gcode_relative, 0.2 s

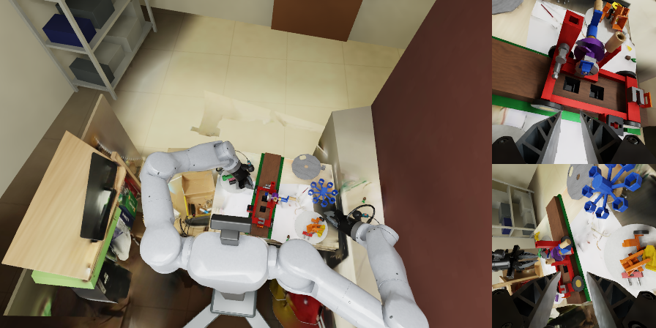R 257 -366 218, 52 54 -67, -34 -59 -74, 27. L 401 -39 103, -20 -57 -80, -95 -9 30, 19. Camera -155 -47 1355, 48 3 -88, 10 -99 2

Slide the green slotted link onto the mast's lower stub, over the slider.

T1 G91 G1 X0.0 Y0.0 Z0.0 A0.0 B0.0 C0.0 S27.1
T2 G91 G1 X2.3 Y7.8 Z-1.7 A-1.1 B-0.2 C3.2 S35.0
